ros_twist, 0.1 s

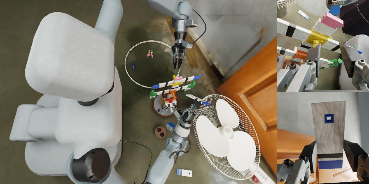R 457 56 567, 33 66 68, -78 -22 59, 41. L 392 274 515, -8 -85 -52, -82 -24 52, 30. Camera 159 -190 1290, 1 38 -93, 100 -3 0

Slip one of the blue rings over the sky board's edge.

right_twist: {linear: {x: 0.000, y: 0.000, z: 0.000}, angular: {x: 0.00, y: 0.00, z: 0.00}}
right_gripper: {position: 0.000}
left_twist: {linear: {x: -0.060, y: 0.091, z: -0.098}, angular: {x: 0.20, y: -0.08, z: -0.07}}
left_gripper: {position: 0.030}
